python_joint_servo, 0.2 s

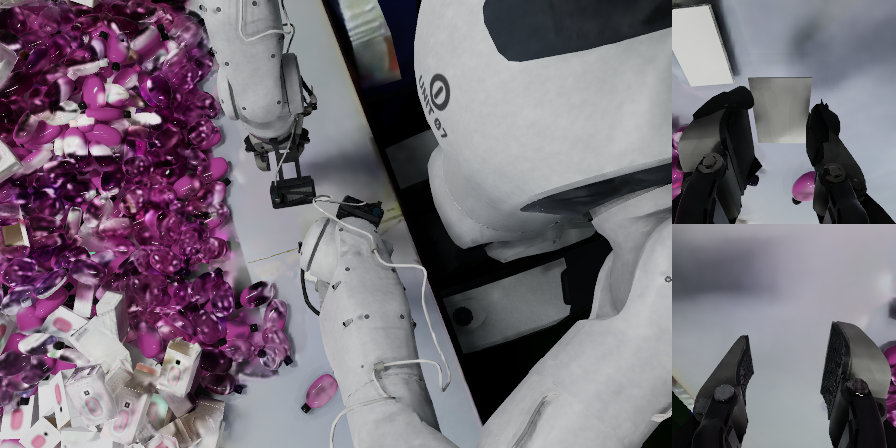R joints -141 79 113 -119 12 2 28, 285 -151 86, -1 0 -100, 99 -16 -1, 46. L joints -5 -65 34 -115 42 -30 -53, 255 94 59, 0 0 -100, -75 66 0, 30. Camera 305 202 952, -8 -23 -97, -95 32 0
right.servo_j([-2.458, 1.387, 1.977, -2.073, 0.210, 0.027, 0.497])
right.gripper.move(0.046)
left.servo_j([-0.088, -1.127, 0.591, -2.000, 0.726, -0.523, -0.920])
left.gripper.move(0.030)

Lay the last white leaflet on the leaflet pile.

right.servo_j([-2.419, 1.304, 1.898, -2.111, 0.066, -0.030, 0.471])
right.gripper.move(0.047)
left.servo_j([-0.053, -1.228, 0.548, -1.874, 0.654, -0.512, -0.935])
left.gripper.move(0.025)
